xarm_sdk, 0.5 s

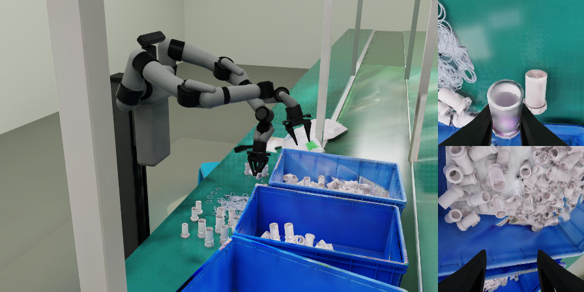R 646 -77 271, 36 -15 -92, 88 38 28, 43. L 452 3 79, -2 -30 -95, 22 93 -30, 23. Camera 894 -1727 848, -31 89 -34, 94 33 0
right.set_servo_cartesian([646.2, -76.8, 270.7, 162.9, 15.6, 108.7])
right.set_gripper_position(409)
left.set_servo_cartesian([452.3, 2.8, 78.6, -162.7, 2.9, 167.5])
left.set_gripper_position(216)

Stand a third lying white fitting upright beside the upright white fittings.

right.set_servo_cartesian([646.5, -77.0, 270.9, 162.8, 15.6, 108.7])
right.set_gripper_position(416)
left.set_servo_cartesian([415.4, 45.0, 100.7, -156.4, -13.4, 180.9])
left.set_gripper_position(116)
